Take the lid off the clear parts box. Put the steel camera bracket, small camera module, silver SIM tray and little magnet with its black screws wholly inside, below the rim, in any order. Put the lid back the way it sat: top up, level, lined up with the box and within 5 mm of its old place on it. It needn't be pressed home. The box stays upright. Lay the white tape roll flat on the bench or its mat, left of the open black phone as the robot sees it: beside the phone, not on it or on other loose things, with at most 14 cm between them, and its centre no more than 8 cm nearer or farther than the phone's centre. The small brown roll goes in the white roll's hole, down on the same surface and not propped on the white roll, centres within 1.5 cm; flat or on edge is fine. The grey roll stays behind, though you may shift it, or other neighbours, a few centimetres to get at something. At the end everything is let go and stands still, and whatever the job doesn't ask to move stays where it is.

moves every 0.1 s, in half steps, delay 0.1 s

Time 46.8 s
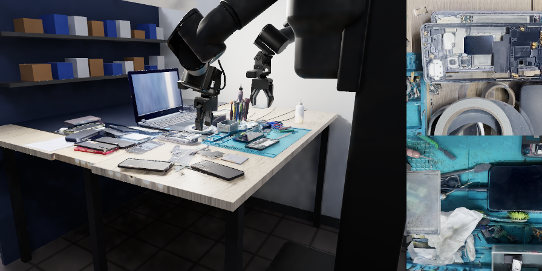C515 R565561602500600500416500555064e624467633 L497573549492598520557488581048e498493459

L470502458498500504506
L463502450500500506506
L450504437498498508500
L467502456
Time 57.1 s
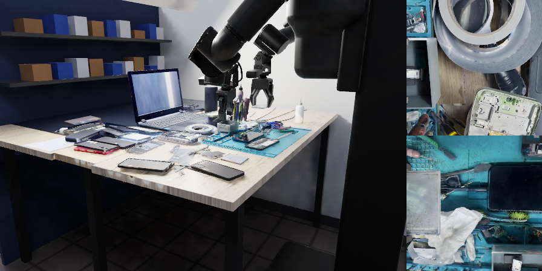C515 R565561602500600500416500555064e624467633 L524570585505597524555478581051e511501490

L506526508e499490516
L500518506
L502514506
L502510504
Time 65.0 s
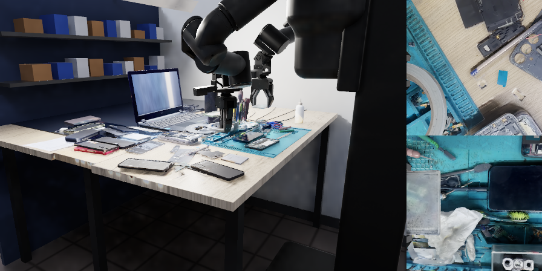C515 R565561602500600500416500555064e624467633 L520573541500600500462500592019e500496467

L546506437
L536506456
L534506456
L537504448e497494480
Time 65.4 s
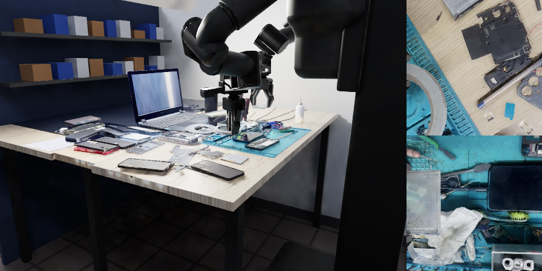C515 R565561602500600500416500555064e624467633 L526573532500600500462500592019e500496462

L550508433e499496478
L532502456
L530502458
L537504450
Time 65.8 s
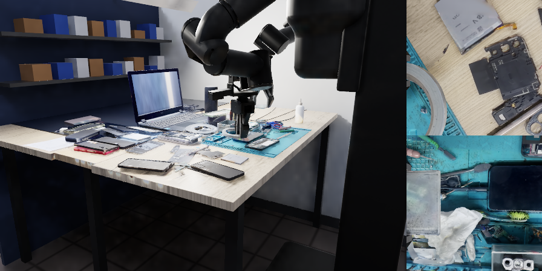C515 R565561602500600500416500555064e624467633 L533574522500600500462499592019e500496458

L550506435
L535504454
L536504456
L537504448
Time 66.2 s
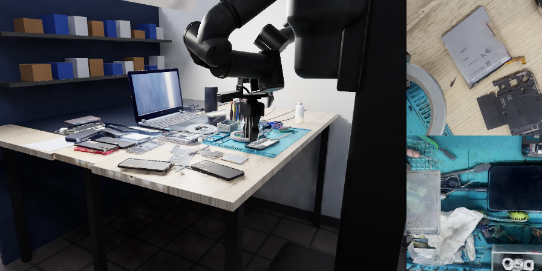C515 R565561602500600500416500555064e624467633 L540575513500600500462499592019e502497453

L550506433
L535506454
L532506460e524514467
L532504460e530516460
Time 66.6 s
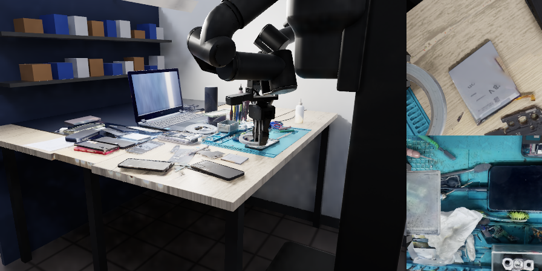C515 R565561602500600500416500555064e624467633 L547575504500600501462499593019e505498449

L539520446
L533524454
L522518469
L515520479e526508468
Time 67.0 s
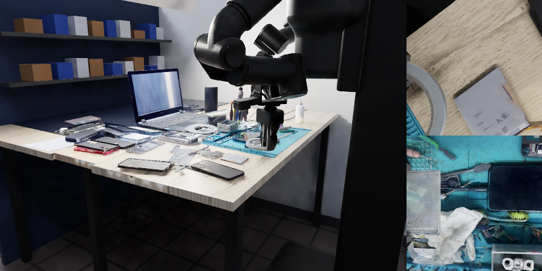C515 R565561602500600500416500555064e624467633 L552578496500600501462499593019e509500443

L507526488e528508466
L507526484
L507520490
L506516494
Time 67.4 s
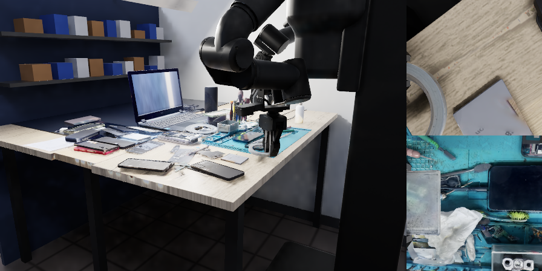C515 R565561602500600500416500555064e624467633 L554582494500600500462500593019e513502438

L504512494
L502512496e519504481
L502512496e521504479
L504514492
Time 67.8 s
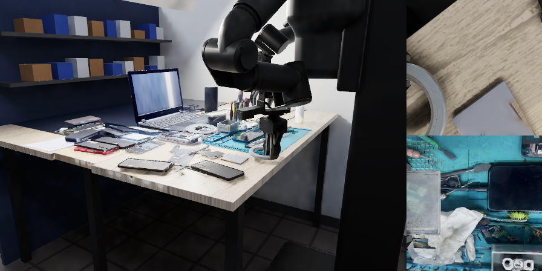C515 R565561602500600500416500555064e624467633 L554585493500600501463499593019e515502436

L504510494
L502506496500500500514
L502502498500500500514
L500502498498500500511
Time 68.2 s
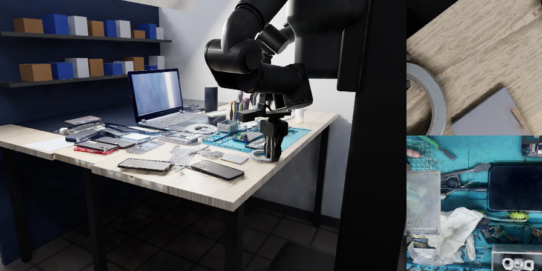C515 R565561602500600500416500555064e624467633 L555586493500600501462500593025e517503435

hold
hold
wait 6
L502476500
L502452500
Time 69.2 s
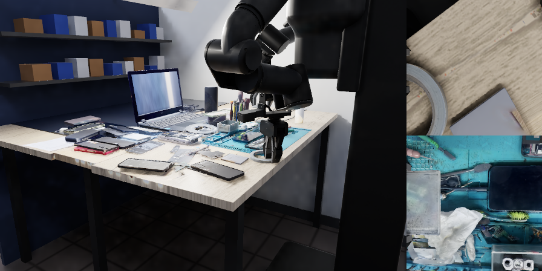C515 R565561602500600500416500555064e624467633 L555586492500600499462500593031e517503435

L498442508
L491446513e492490496
L478462529502506500500e488490501
L472478538502510500500
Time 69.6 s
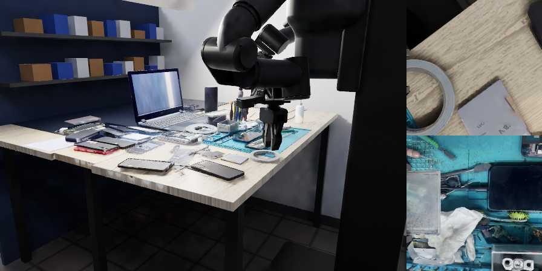C515 R565561602500600500416500555064e624467633 L554576494500600499463501593031e514501436

L459488552502512502500
L453494561504512502500
L448496567504512504500
L461498546502508504500
